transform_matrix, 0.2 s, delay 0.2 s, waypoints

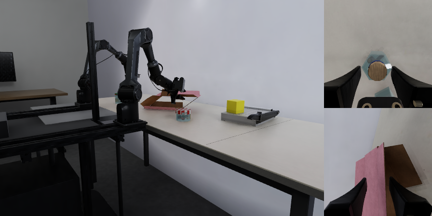R 426 -175 104, 90 3 -43, -40 -30 -87, 43. L 385 384 88, 17 0 -98, -3 -100 0, 59. Camera -471 -1174 271, 58 79 -18, 80 -60 -1
right matrix: 0.155 -0.400 0.903 0.426 -0.955 -0.296 0.032 -0.175 0.254 -0.867 -0.428 0.104; gripper: 0.043
left matrix: 0.984 -0.026 0.174 0.385 -0.026 -1.000 -0.005 0.384 0.174 0.000 -0.985 0.088; gripper: 0.059

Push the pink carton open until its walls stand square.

right matrix: 0.167 -0.391 0.905 0.427 -0.953 -0.298 0.047 -0.174 0.251 -0.871 -0.422 0.103; gripper: 0.044
left matrix: 0.985 -0.026 0.173 0.386 -0.024 -1.000 -0.014 0.383 0.173 0.010 -0.985 0.090; gripper: 0.060
